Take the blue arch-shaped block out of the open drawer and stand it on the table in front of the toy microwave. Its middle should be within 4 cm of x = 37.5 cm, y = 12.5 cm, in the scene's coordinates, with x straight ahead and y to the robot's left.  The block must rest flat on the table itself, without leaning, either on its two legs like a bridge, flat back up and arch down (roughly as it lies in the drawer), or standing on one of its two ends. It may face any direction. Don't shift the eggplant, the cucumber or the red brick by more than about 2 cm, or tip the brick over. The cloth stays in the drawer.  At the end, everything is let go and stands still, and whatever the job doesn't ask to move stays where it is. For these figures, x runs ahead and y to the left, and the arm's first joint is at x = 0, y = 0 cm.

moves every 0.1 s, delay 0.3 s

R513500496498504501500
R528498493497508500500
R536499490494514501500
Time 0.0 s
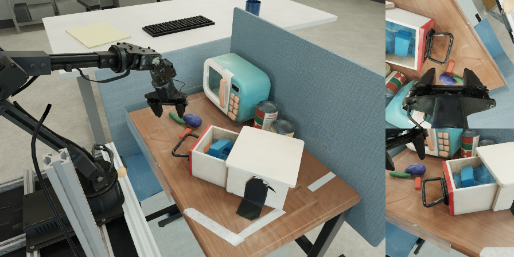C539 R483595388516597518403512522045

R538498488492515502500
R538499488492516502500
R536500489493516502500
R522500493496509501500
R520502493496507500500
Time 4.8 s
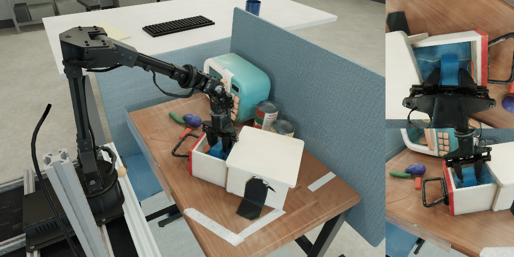C539 R513613377509599490420513558028

R501466510
R500480508
R500490505
R499495503
R499496502
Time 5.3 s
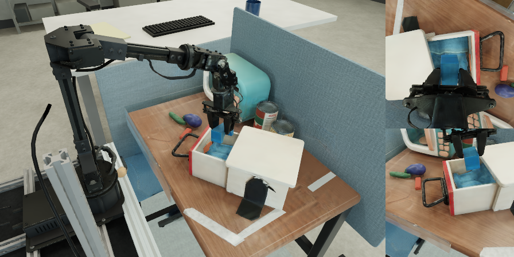C539 R514599378509599489420513558028

R500495502
R499496502
R500497501
R500498501
hold
hold
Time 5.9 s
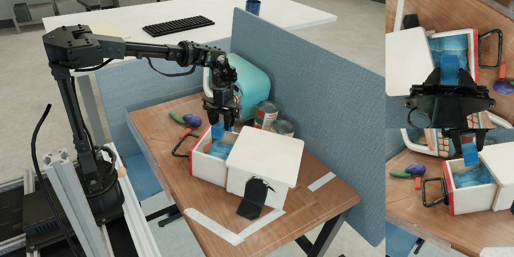C539 R514597379509599490420513558028

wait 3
R500489505
R500477510502500501490
R502480524504499500490
R502489533504498500490
R501495535504498501490
R500501535503498503490
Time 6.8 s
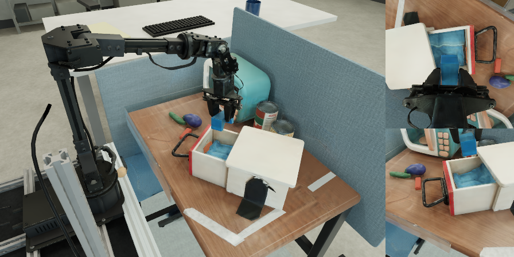C539 R514591382509599492420512558028

R501503537504498503490
R501504537504498503490
R500505537504498503490
R501505538504498502490
R500504537504498502490
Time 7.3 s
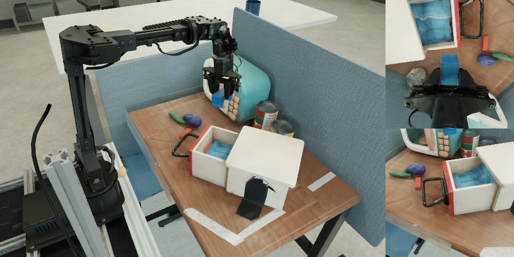C539 R515587399508600501418506557028

R500516532503498503490
R500526528503498503490
R501528524503499502490
R501531515
R501536506502500500490
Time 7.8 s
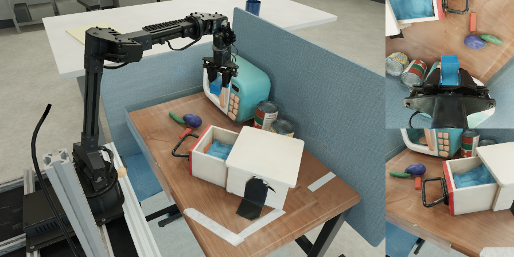C539 R515590416504600508416499554028

R500539501
R500541499
R501541499
R500534499
R500533498
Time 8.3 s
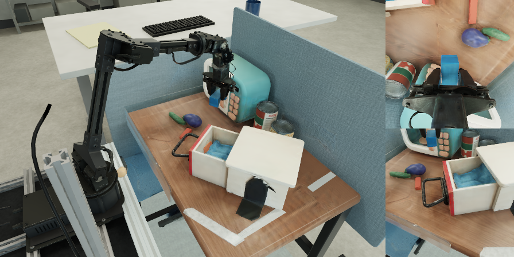C539 R515605421503599513416496554028

R500533499
R500530498
R500523498
R500515499
R500511498
